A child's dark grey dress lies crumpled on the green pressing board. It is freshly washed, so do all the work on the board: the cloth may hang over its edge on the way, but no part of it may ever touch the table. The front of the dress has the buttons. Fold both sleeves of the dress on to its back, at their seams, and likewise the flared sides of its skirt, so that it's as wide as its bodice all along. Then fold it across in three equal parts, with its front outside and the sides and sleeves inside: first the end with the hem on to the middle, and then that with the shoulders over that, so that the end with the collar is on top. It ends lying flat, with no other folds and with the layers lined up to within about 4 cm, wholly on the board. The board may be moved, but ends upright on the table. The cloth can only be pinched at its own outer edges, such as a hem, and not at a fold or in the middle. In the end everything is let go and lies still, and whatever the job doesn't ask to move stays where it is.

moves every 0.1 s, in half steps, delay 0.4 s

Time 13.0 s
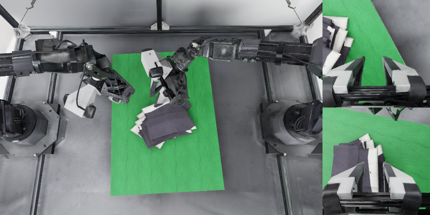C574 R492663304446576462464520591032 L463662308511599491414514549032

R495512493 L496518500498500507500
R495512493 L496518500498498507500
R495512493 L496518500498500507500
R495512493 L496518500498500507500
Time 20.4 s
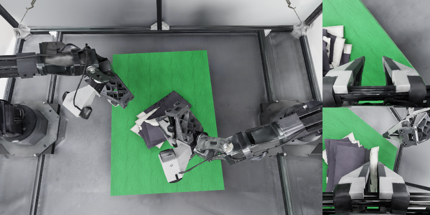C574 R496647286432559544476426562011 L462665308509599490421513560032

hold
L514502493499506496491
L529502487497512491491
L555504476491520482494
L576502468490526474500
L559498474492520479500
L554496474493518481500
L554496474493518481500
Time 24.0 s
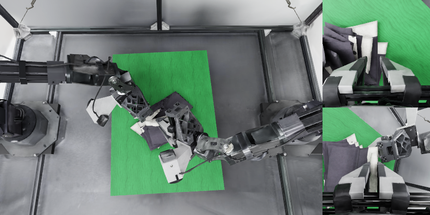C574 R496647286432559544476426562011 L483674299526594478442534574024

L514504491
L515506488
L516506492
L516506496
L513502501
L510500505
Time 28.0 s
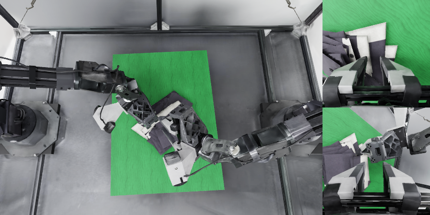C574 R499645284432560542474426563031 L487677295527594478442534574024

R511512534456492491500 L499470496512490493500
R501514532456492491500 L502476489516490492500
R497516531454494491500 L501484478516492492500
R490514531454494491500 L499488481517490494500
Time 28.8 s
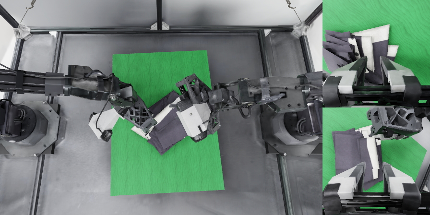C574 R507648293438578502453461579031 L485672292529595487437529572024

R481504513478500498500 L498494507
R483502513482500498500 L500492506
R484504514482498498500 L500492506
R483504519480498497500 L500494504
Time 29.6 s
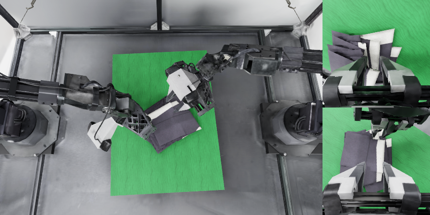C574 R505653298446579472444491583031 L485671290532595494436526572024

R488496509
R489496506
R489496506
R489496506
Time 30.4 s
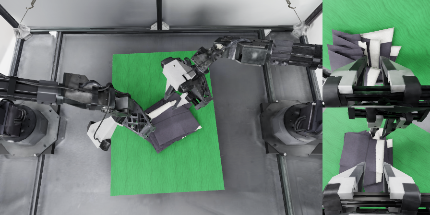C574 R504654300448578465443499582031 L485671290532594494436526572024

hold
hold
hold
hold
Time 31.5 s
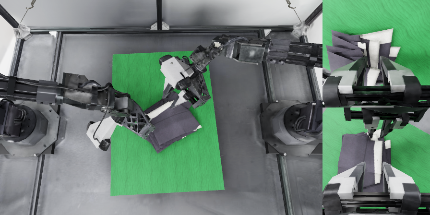C574 R502655300447577465445500583031 L484671290532595494435526572024

R489516498496502500500 L504510499
R489516498 L504514499
R492510496 L503516497
R495506498 L503520497
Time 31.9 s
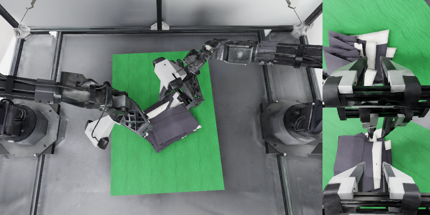C574 R499660300448577462447505584031 L483672291532595494435526571024

R495506498500500500500 L502524495
R495506498 L503526497
R497504497 L502522495
R499502496 L503516497
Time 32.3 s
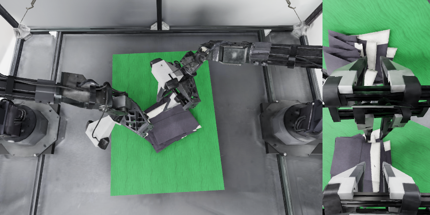C574 R498662300448576461448507585031 L484673291533594494435527571024

L501512497
R499500496 L500510496
R499500496 L500510496
R499500496 L500510496
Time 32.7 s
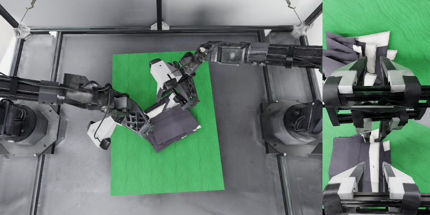C574 R497663301448576461448508585031 L484675292533594494435527571024

L500508496
R499498496 L500504496
hold
hold
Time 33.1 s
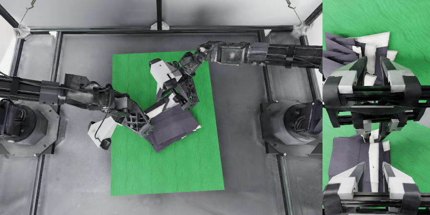C574 R497663301448576462448508585031 L484675292533594494435527571024

hold
hold
hold
hold
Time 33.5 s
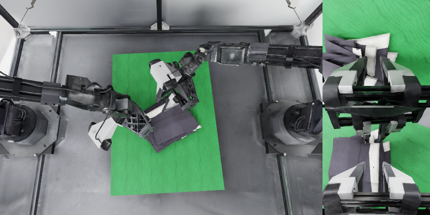C574 R497663300448576461448507585031 L484676291532595494435526572024

R501506502 L501498502500500500477
R499514503 L501500502500500500477
R497516503 L501498502500500500488
R500516504 L500500500500500500489
R501518504 L501498502500498500489
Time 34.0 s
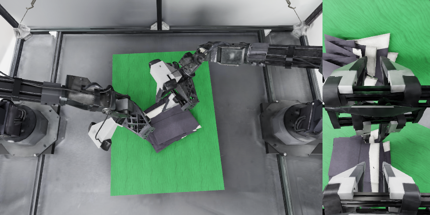C574 R497663300448576461448507585031 L484676291532595494435526572012

R503518501
R505520502
R507518502
R510516498
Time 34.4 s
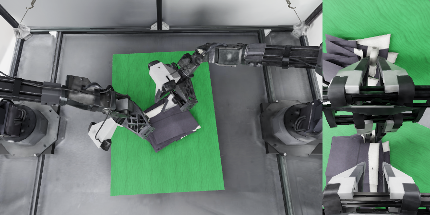C574 R496665301448576461447507585031 L484676291532595494436526572012

R511512500
R509510501
R508510499
R509508501
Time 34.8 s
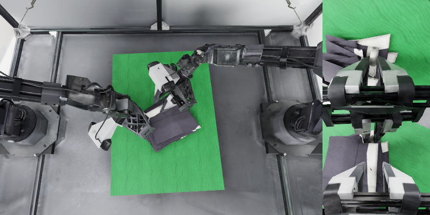C574 R495666301447576462447506585031 L484676291532595494436526572012

R507508502
R504506500
hold
hold
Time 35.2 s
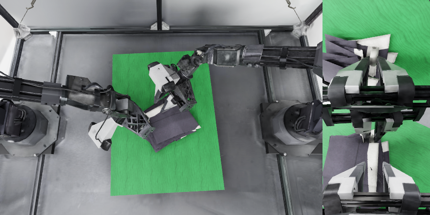C574 R496667301448576461447507585031 L484676291532595495435526572012

hold
hold
R499500503498500501470
R498502505498500501470
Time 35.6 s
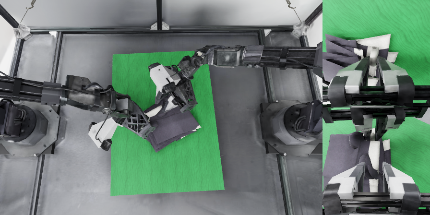C574 R496668300448576461448507585031 L484676291532595495435526572012

R498500507500502500482
R498502507499502498490
R497500503499500498490
R497498503500500500490
R496496506
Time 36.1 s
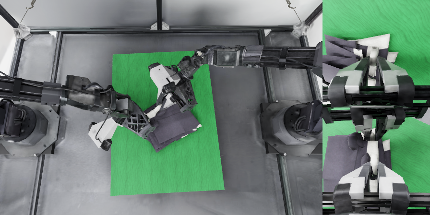C574 R496668300448576461447507585011 L484676291532595495435526572012

R496494506
R496494506
R495494504
R498496501
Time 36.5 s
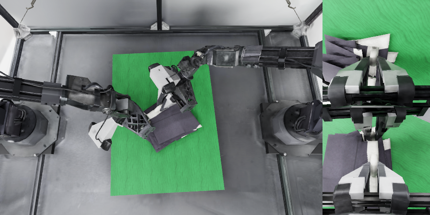C574 R497668300449576461447508585011 L484676291532595495435526572012

R498496501
hold
hold
hold
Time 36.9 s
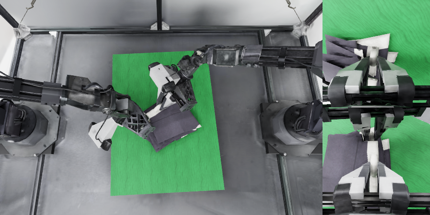C574 R496668301448576461447508585011 L484676291532595495435526572012

hold
hold
hold
hold
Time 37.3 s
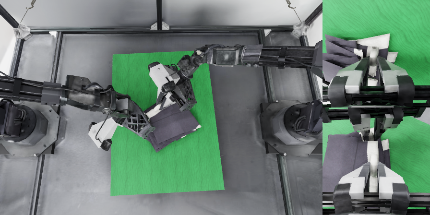C574 R496668301448576461447508585011 L484676291532595495435526572012

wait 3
R499498496508498499490 L498500501499500498490
R500502496516496496490 L497500499
R501496491529492498490 L494498500497502497490
R500490483540488500490 L490496502494502496490
R501484478546488504490 L489492506492502495490
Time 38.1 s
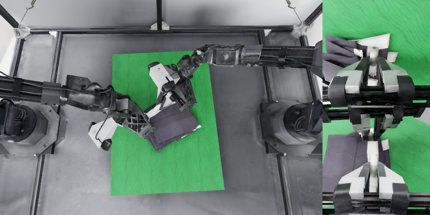C574 R496668301448576461448507585011 L484676291532595495435526572012

R502480482547488506490 L488490509490500497490
R507482485547490506490 L489490510487500499490
R513486484545490507490 L488488509483502500490
R514484486542492510490 L489486510481502501490
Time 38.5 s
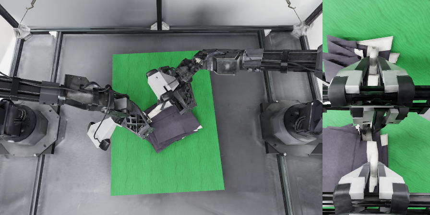C574 R497669302452584473445495584011 L484676290534594492437529572012

R515484488540492511490 L489482510481500501490
R516484490539494513490 L493478511481500501490
R516484490535492515490 L497476510481502501490
R514484491533492515490 L500474511481502501490
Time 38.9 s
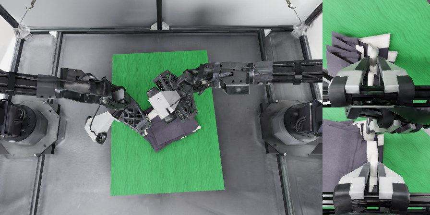C574 R497665300450586494443472577011 L483674291535592484439536570012

R513482495530494517490 L502474510479502501490
R515482494527494516490 L502476510479502501490
R517484494525492516490 L502478510478502504490
R516486492523492517490 L502480510478500504490
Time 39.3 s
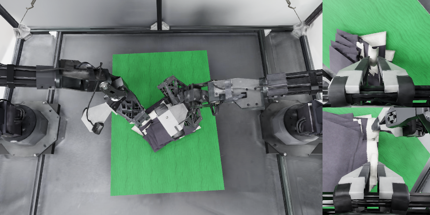C574 R498662300444582511445452568011 L482671293533590473439542567012

R516486492521494516490 L502478510476500505490
R516486492518494515490 L502478510477500506490
R516484492518494515490 L502478510477500506490
R516488492516494515490 L502478510479500506490
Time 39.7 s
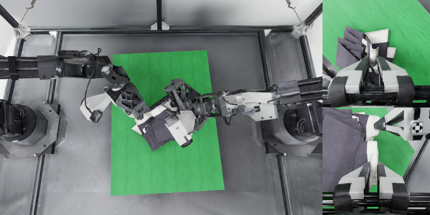C574 R500659301436573523450438560011 L482667294531587462440549563012

R516488492516494515490 L502478510476502505490
R516488492517496517490 L500476511476500505490
R517488489517496517490 L501474508475500507490
R518486491515496518490 L502472510477500506490
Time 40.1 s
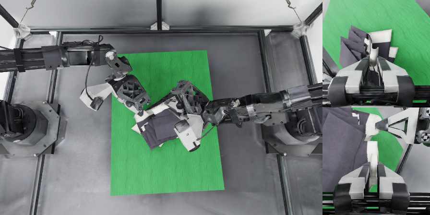C574 R502655301429564529457428554011 L482664295528582451438555556012

R519488493513496519490 L502472510475500507490
R517486494511498519490 L502472512476498509490
R517488494509498520490 L501472515476496511490
R518488496508500523490 L503470514476496511490
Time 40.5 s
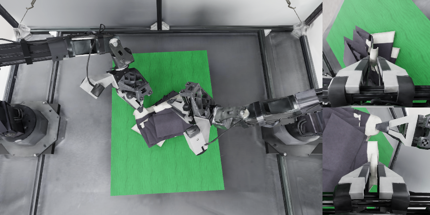C574 R504651300422553534467420549011 L482660297525576440436559549012

R518486496507500525490 L500470513475496513490
R516486496503502526490 L503468514475496513490
R516484496502502529490 L503468514475496513490
R516482498499502532490 L504466516474494516490
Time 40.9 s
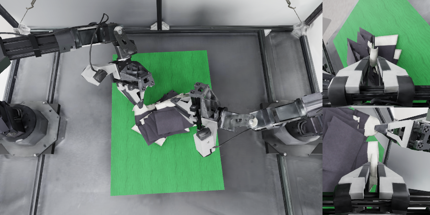C574 R506648301417541537479414547011 L482656298521569431432562540012

R519482499498504535490 L504464516473494519490
R520478501497504537490 L504462516473494519490
R519478499497504537490 L504458518473492519490
R519480499495506538490 L502456518473490519490
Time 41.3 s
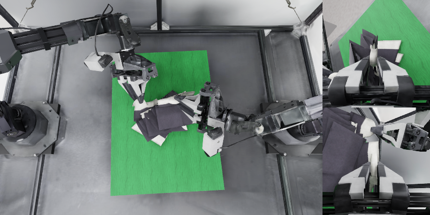C574 R508644301412526540497413549011 L482651300517560422426560530012

R520480501495506538490 L502452518473488519490
R521476499495506538490 L500450517472486521490
R522474501495508538490 L499446520472484521490
R522472501495508538490 L496444518472480521490
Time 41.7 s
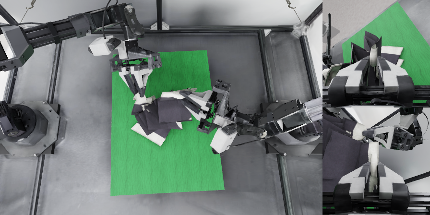C574 R511638303411506544521418553011 L483646303514550414418554518012

R522472501495508538490 L494444517472478521490
R522472501495508538490 L494442517473476520490
R522470502495510538490 L488438515474474522490
R520466501493510539490 L486438514476472522490
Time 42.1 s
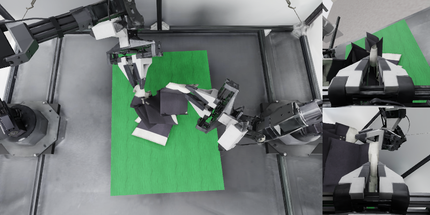C574 R514632305415486551545430556011 L483638305516538409410543502012

R518462502493510539490 L485438512476472522490
R515462501490508538490 L485438512479470523490
R515462501490508538490 L484440510479470523490
R509476497496504523490 L488456507487480511490
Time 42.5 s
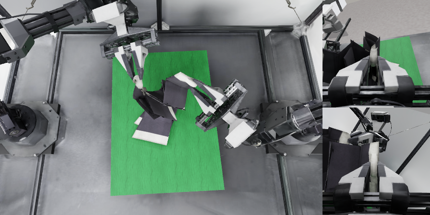C574 R518626307425470558564447555011 L482630308525527407405526482012

R504492492502500510490 L492474503494490502490
R498500490 L496486500
R495502487 L495490498
R496502489 L495488498
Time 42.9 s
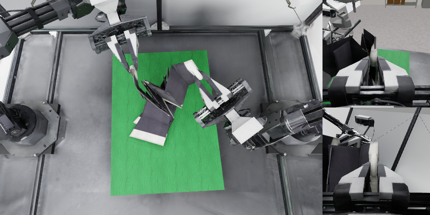C574 R521619310437458566578466553011 L480621310537521409407508464012

R496502489 L495488498
R498500490 L497492499
R498502494 L498496501
R499502496
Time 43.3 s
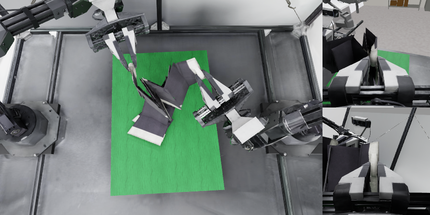C574 R521618310439457566579469552011 L480620310539520410408507462012

hold
hold
hold
hold
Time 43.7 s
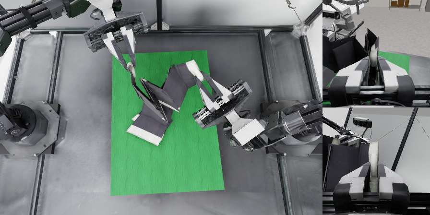C574 R521618309438456565579468553011 L479619310539520410408508461012

hold
hold
hold
hold
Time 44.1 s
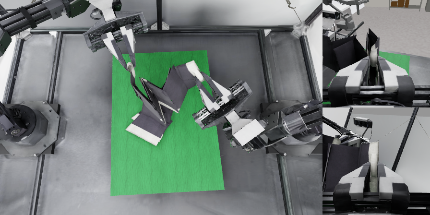C574 R521618308438456565578468553011 L479619310540520410408508461012

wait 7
R503492501496504506490 L496488501496494506490
R507482502494508513490 L494472502493486509490
R511460507489510523490 L486450507490478514490
R515444512483510530490 L480436514487470517490
R520432520481508530490 L472426523485468518490
R527422526479504531490 L468424529483466517490
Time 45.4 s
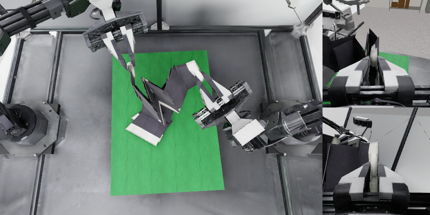C574 R521618308439456566579469552011 L479618310541519411409505459012

R531416531480498522490 L466424534482466515490
R531412538481494518490 L464422537481466513490
R534410551481490511490 L463426544483466511490
R537412561479486508490 L462430552485466506490
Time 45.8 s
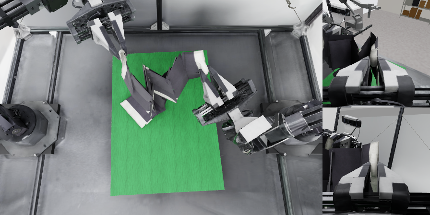C574 R524609311450453573585486550011 L474605313555517419419488442012

R533436554484486508490 L468454546490478502490
R525462538489490506490 L476476534493488498490
R518482525492492503490 L485488523495498498490
R513490519494494502490 L488490515
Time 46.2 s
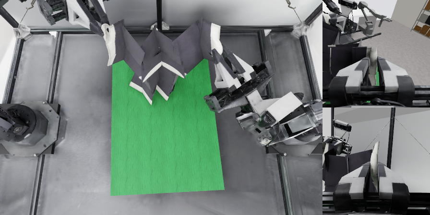C574 R529598316448458575583497556011 L469593318568514428432475431012

R511494519496496501490 L488494515497500497490
R511496517496496501490 L492496518
R511496517496496501490 L492498520496498500490
R511494517496496501490 L492500520
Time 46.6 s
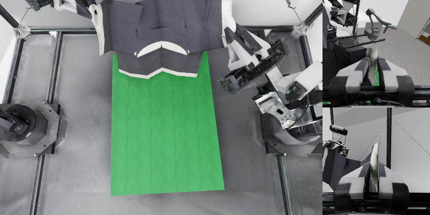C574 R533591322445462574579503561011 L464589323573511433438471427012

R507496512 L497502516
R505498509 L500502513
R501500504 L503502509
R500498504 L503502509
